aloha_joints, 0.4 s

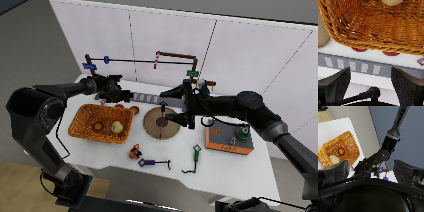R joints 25 75 -60 74 60 15, 213 -9 372, 6 95 -31, 30 28 91, 76. L joints -12 99 -61 1 31 -21, 396 234 133, 41 -5 -91, -13 98 -11, 64. Camera -95 -26 758, 62 8 -78, 17 -98 3
[-0.204, 1.726, -1.072, 0.025, 0.549, -0.368, 0.64, 0.439, 1.301, -1.051, 1.291, 1.043, 0.260, 0.76]

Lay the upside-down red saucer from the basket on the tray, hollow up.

[-0.136, 1.908, -1.240, 0.040, 0.705, -0.371, 0.75, 0.439, 1.301, -1.051, 1.291, 1.043, 0.260, 0.77]
